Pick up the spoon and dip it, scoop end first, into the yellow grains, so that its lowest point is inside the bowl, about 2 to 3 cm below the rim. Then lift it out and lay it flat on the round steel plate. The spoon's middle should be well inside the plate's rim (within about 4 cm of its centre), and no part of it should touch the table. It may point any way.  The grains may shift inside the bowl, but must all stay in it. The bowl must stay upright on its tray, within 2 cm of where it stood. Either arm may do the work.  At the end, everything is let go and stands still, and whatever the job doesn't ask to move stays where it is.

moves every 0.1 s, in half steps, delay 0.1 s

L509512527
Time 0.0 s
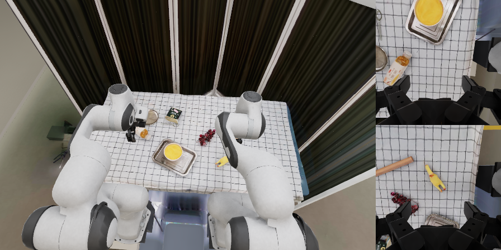C557 R563730376500600499492499400085e553645258 L437729384500600499494499400085e429645268

L518522551
L518522549
L517522546500500498490
L518520547501500496490
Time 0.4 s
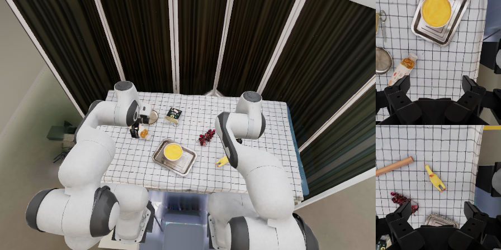C557 R563730376500600499492499400085e553645258 L440733393500600499494499400082e430641279

L525534562499502496492
L517526546
L516520542500500498489
L517522544502500498489
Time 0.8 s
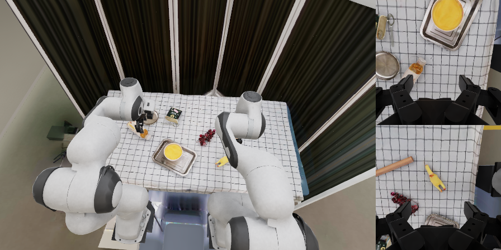C557 R563730376500600499492499400085e553645258 L443739402502600499493499400074e430638292

L522540561500500498490
L517532544
L514524540500500498490
L517524544502500498490
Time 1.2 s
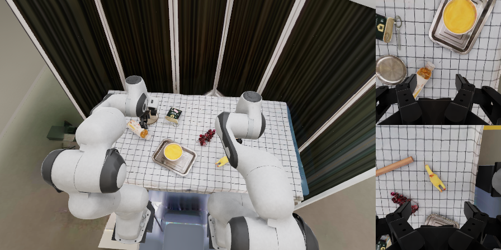C557 R563730376500600499492499400085e553645258 L447745413503600499493500400057e432637306

L524544558499502496492
L516536542
L513528536500500498490
L514530540502500498490
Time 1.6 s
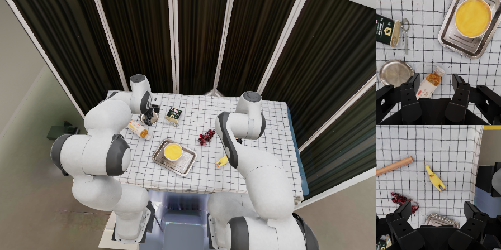C557 R563730376500600499492499400085e553645258 L450752421504600499492499400051e433639317

L521548555500500498493
L516538540
L513530534500500498490
L514534538502500498490
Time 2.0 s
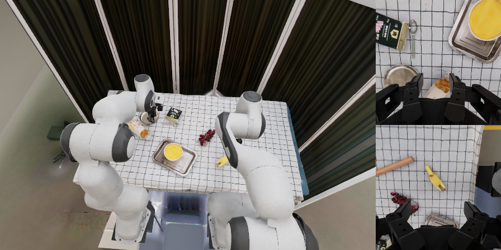C557 R563730376500600499492499400085e553645258 L453760430505600499492500400040e434642329

L518556551499502496489
L513542536
L510532531500500498495
L513536532502500498495
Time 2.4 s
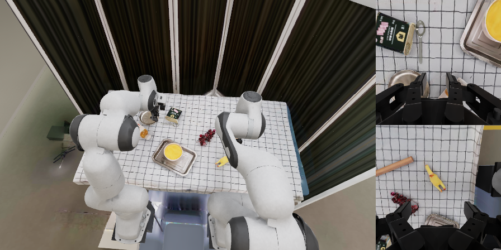C557 R563730376500600499492499400085e553645258 L456768437506600499491499400033e436646339

L516560542500500498495
L516570540
L511556535499500496500
L509540525
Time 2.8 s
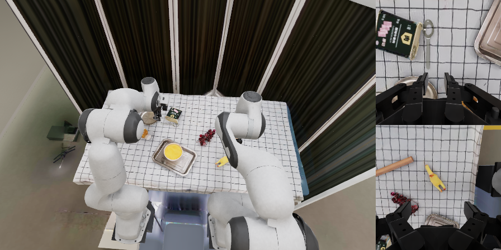C557 R563730376500600499492499400085e553645258 L459782445508600498491499400028e437652349

L505538517501502496500
L504534511
L504532509
L504528509
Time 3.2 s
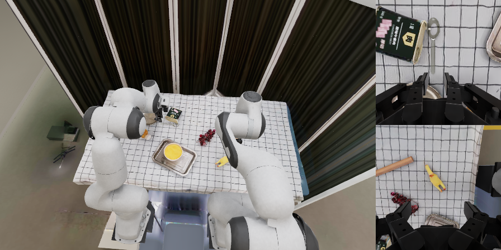C557 R563730376500600499492499400085e553645258 L459788446509600499490500401028e437655353

L504514507
L501512504
L500512502
L501518504
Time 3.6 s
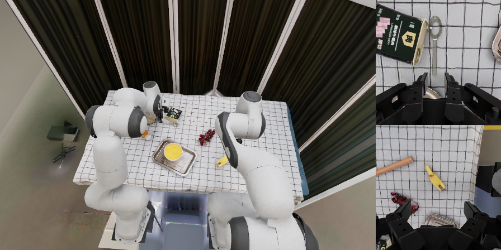C557 R563730376500600499492499400085e553645258 L460791447509600499490500401028e437658356

L501518504
L501516504
L500514502
L502510502
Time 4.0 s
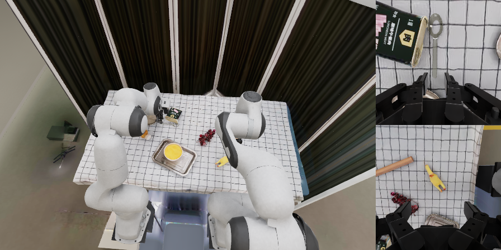C557 R563730376500600499492499400085e553645258 L460794448509600499490500401028e438659357

L502504502
hold
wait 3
L505514503
L509528504
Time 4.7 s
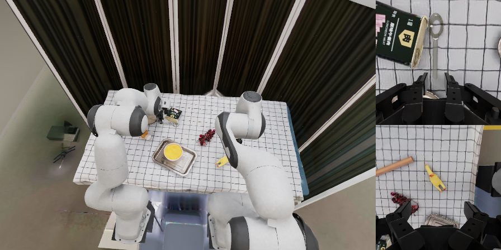C557 R563730376500600499492499400085e553645258 L460795448509600499490500401028e438660359

L509534504
L505528503500502502500
L500518502
L499516504
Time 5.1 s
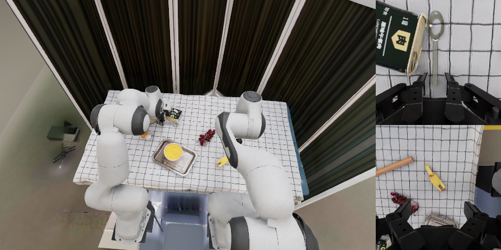C557 R563730376500600499492499400085e553645258 L461801448509600498489499401028e439663362

L498514502
L498512502
L500504502500500502472
L500500502500500502472
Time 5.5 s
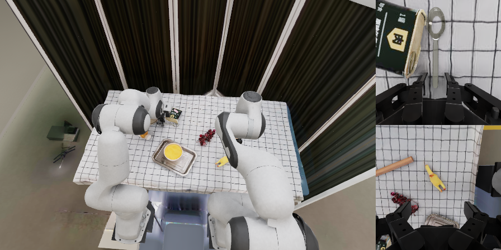C557 R563730376500600499492499400085e553645258 L461803448509600498489499401025e439664362

L498500502500500502475
L498500500500500500484
L498502498500500500493
L498502498500500500493
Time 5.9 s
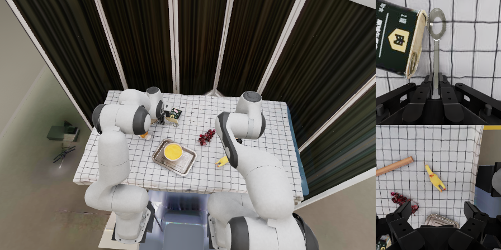C557 R563730376500600499492499400085e553645258 L461803448509600499489500401007e439663361

L498502498500500500493
L498502498
L498500498
L498500498
L500502498
L500486498
L500470498
L503446495
L507430493
L509432484
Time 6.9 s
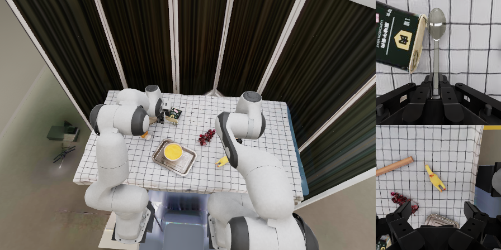C557 R563730376500600499492499400085e553645258 L461792447509600499489500401007e438659357

L510440478
L507468486
L505488497
L503502504
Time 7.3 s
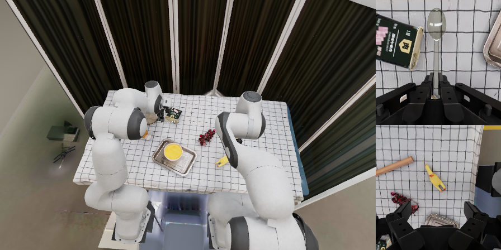C557 R563730376500600499492499400085e553645258 L462787444509600498489499401007e438655352

L503498504
L503494504
L502496502
hold
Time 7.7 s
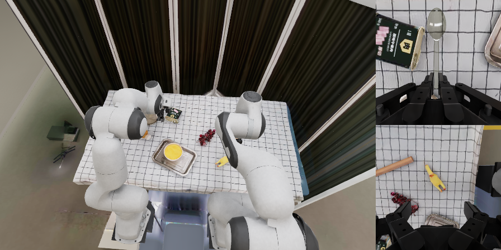C557 R563730376500600499492499400085e553645258 L462787445509600499489500401007e438654351

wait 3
L492480481502500508493
L486460462501500516493
L484438440504500528493
L483436436505500534493
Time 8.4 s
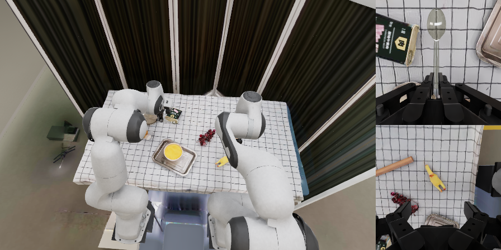C557 R563730376500600499492499400085e553645258 L460779438498600500489499401007e439650344

L483444434505500538493
L484450432504500538493
L486456431505500538493
L488458431505500536493
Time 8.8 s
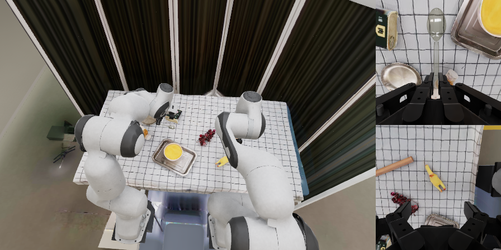C557 R563730376500600499492499400085e553645258 L457767422468595503489499401007e440642329

L493466432505500534493
L495470434505500534493
L500482459504500522493
L499486455502500522493
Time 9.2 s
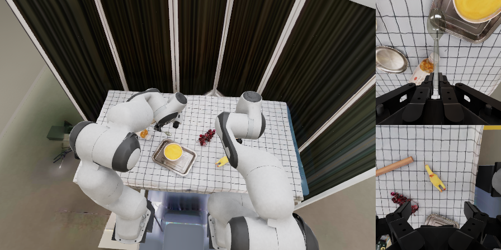C557 R563730376500600499492499400085e553645258 L456761411449586506489500401007e440640320

L495484446504500528493
L503488453502500522493
L514492456504502522493
L502494457502498528493
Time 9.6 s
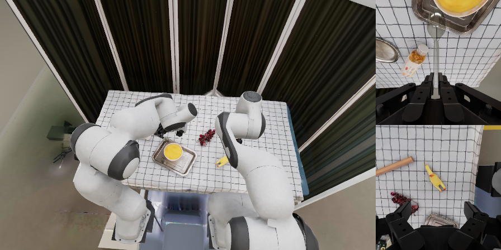C557 R563730376500600499492499400085e553645258 L456759402437577507489500401007e442640318

L517504444504500538493
L536514448505502536493
L529526474504500530493
L526530489502498522493
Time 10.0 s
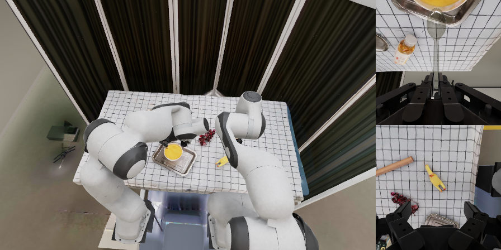C557 R563730376500600499492499400085e553645258 L461761391418556509489500401007e449643324

L522526496501500514493
L515522495499500506493
L509522496
L506522501
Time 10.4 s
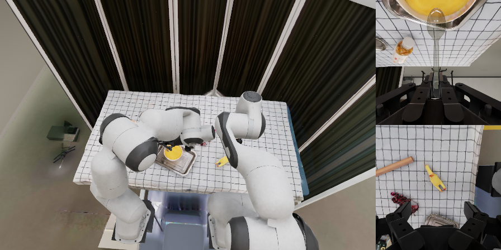C557 R563730376500600499492499400085e553645258 L464765391415552510489500401007e455646329

L508522498
L506516499
L506514499
L508516500
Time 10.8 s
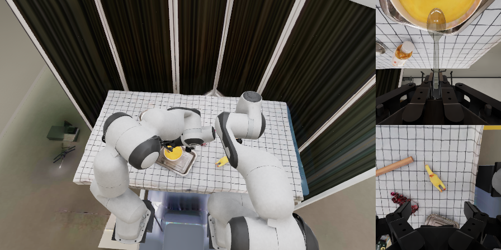C557 R563730376500600499492499400085e553645258 L465768390415553509489500401007e456647331

L508518500
L506514501
L504512499
L504510499
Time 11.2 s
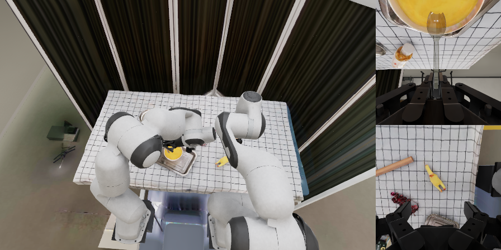C557 R563730376500600499492499400085e553645258 L466770391415552509489500401007e457648333

L504510499
L504510499
L502510500
L502508500
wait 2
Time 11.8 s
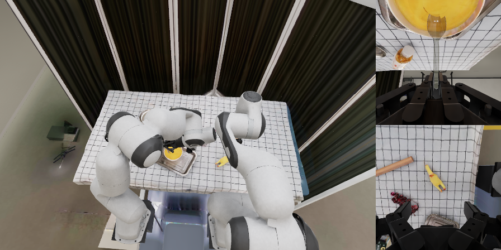C557 R563730376500600499492499400085e553645258 L466771390416553509489500401007e457648332

hold
L488480502
L478460502
L461436518500500498493
L453428532501502494493
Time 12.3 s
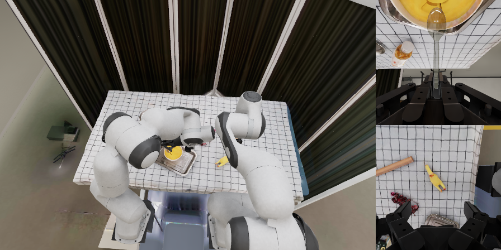C557 R563730376500600499492499400085e553645258 L462764392416553509489500401007e454646330

L453456548500502488493
L458484555498502482493
L463498558496500480493
L475494538497500486493
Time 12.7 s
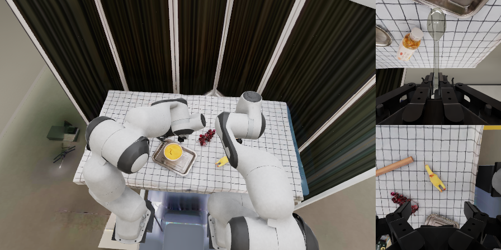C557 R563730376500600499492499400085e553645258 L453759403422562508489500401007e446642325

L479494539499502486493
L478502545499502484493
L462504563498500478493
L470500545497500484493
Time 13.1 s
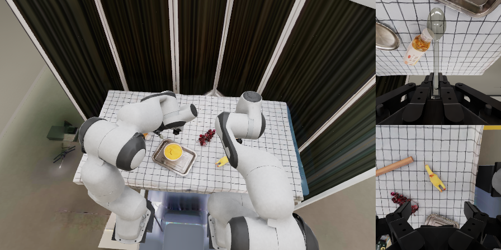C557 R563730376500600499492499400085e553645258 L445760415432573507489500401007e443642326

L484504540497502486493
L486508544499500484493
L468512566498500478493
L473506546497500484493
